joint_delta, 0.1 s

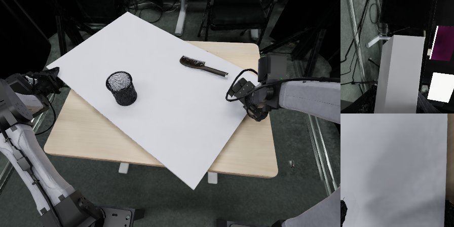R joints 3 108 59 -13 -6 43, 416 -190 17, 46 12 -88, -53 -76 -37, 92. L joints 45 159 100 41 47 -77, 532 582 -12, 98 -6 -20, 20 -1 98, 31. Camera 57 0 563, 47 10 -88, 11 -99 -5

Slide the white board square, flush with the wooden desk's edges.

R486512528483427438499 L522451379548523487488
